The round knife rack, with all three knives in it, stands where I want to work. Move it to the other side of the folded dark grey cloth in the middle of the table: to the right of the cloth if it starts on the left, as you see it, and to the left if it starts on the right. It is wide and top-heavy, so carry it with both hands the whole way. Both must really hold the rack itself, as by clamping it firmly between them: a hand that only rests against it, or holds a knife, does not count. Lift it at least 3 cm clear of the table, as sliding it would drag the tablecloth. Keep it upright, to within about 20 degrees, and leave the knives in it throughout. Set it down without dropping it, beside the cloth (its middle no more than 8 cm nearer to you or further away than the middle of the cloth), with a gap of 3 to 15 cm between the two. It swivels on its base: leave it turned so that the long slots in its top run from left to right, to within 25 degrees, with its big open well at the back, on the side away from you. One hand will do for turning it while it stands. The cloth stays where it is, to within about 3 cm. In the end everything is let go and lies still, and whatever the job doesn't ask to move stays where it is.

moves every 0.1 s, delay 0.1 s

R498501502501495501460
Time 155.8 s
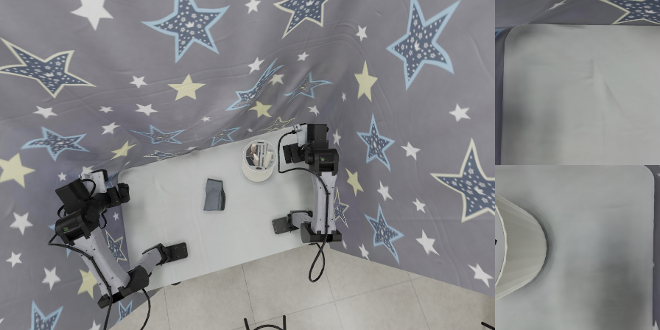C576 R551719322487590541596501526094 L380715282489586550597499523094

R495502504501490501460
R490504507502483503467
R486506509503477504488
R484507511503474505494
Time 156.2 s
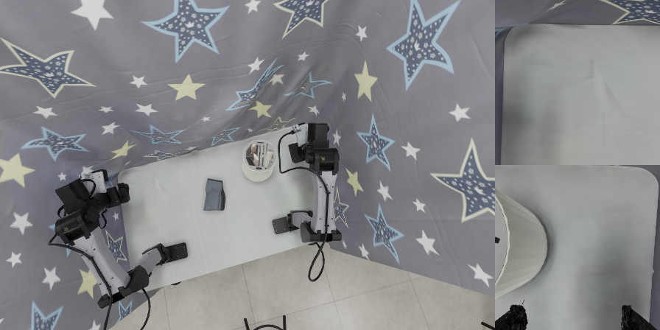C576 R550720323484590541594501534046 L380715282489586550597499523094

R481506512504471506500
R480504513505470506500
R479503512505470507500
R478502512506470507500
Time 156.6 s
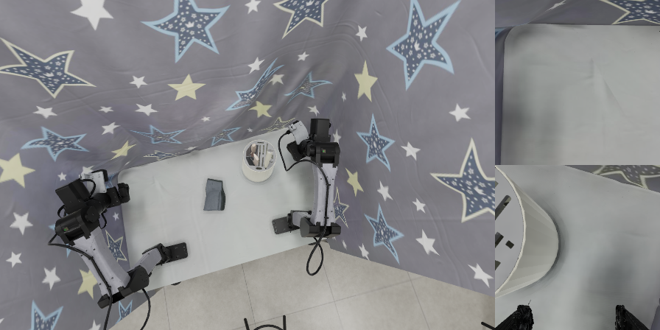C576 R547723327472589536583504555043 L380715282489586550597499523094

R477500512506470507500
R476498512508470508500
R475495512508470508500
R474494510509470508500
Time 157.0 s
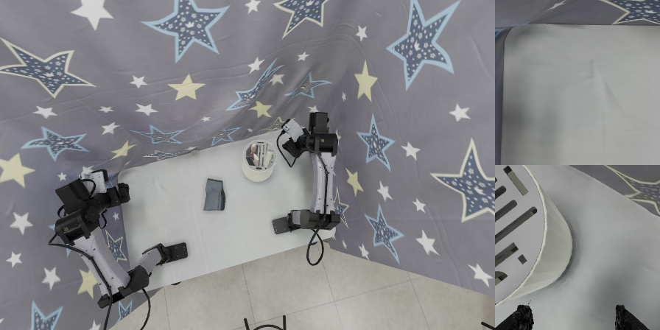C576 R542727330459587528565506575043 L380715282489586550597499523094

R473494510509471509500
R471497507507471509500
R469498506507470510500
R466499504506470510500
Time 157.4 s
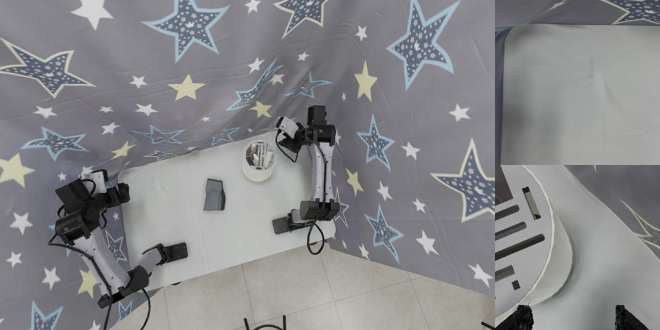C576 R537729336449583523545503589043 L380715282489586550597499523094

R464500501505470510500
R472497496503478509500
R473497493502481509500
R476496491501483509500
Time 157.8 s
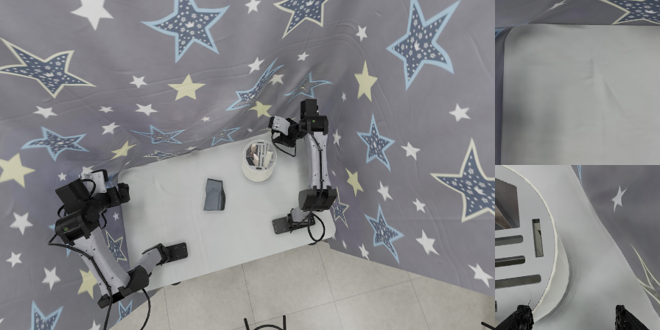C576 R530732340441579514522498598043 L380715282489586550597499523094

R475497491500484508500
R477499492499485508500
R482497491498489507500
R484495491497491507500
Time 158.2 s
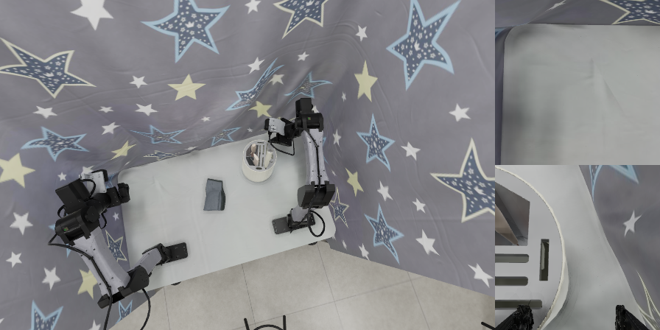C576 R525733340437577509509496600043 L380715282489586550597499523094

R484494491497492507500
R482495490497492507500
R482497490496491507500
R483497490496492506500
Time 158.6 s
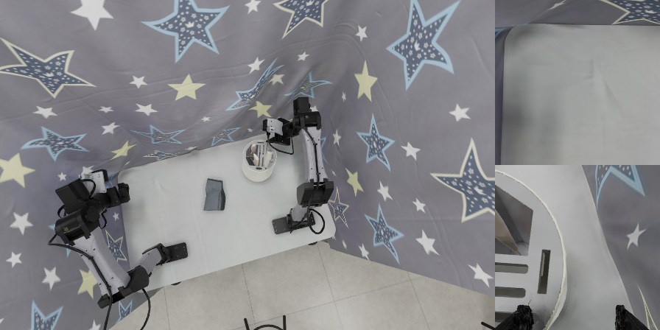C576 R523734340435576506503494600043 L380715282489586550597499523094

R486496491496494506500
R489494490496495506500
R490492490496497506500
R491492490496497505500
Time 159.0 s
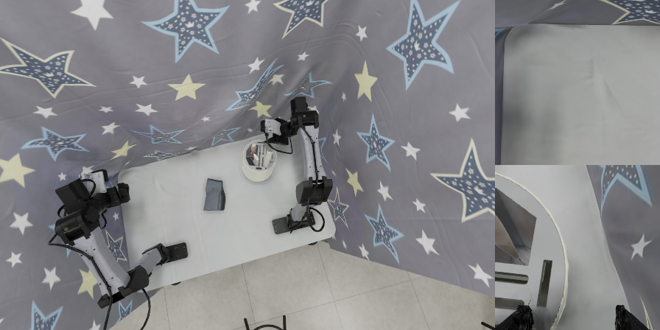C576 R521735340434575504499493600043 L380715282489586550597499523094

R491493490495497505500
R491493491495498505500
R493494491495498504500
R495496493496499503500
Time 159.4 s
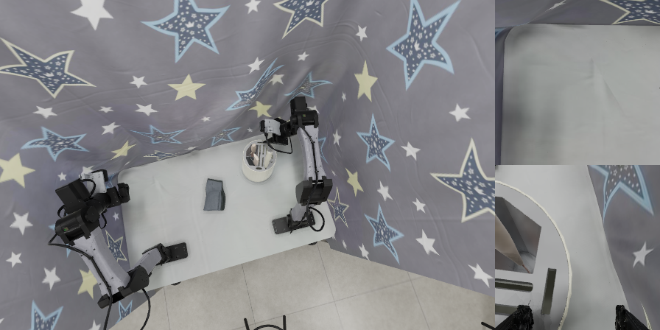C576 R520734339433574502498494600043 L380715282489586550597499523094

R497498495497499502500
R499499497
hold
hold
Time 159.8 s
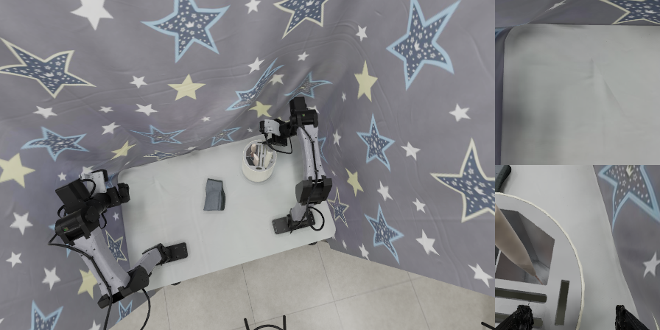C576 R519733338431572499497498600043 L380715282489586550597499523094

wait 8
R496506501500500499500
R491511500498500499500
R485517500497501498500
R483522501495502498500
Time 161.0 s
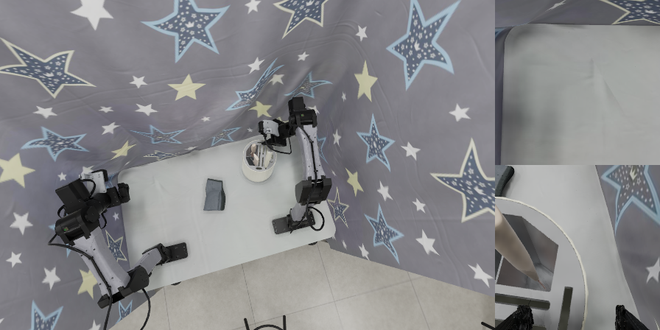C576 R517733337431572498495498600043 L380715282489586550597499523094

R488522502495503498500
R491520503496504498500
R494520504497504498500
R494520503497504498500
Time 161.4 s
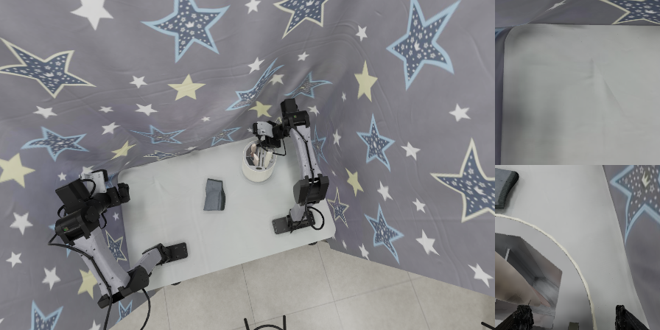C576 R512737336431572495494501600043 L380715282489586550597499523094

R494517503498503498500
R496515503499503498500
R497515503499503498500
R498516502499503498500
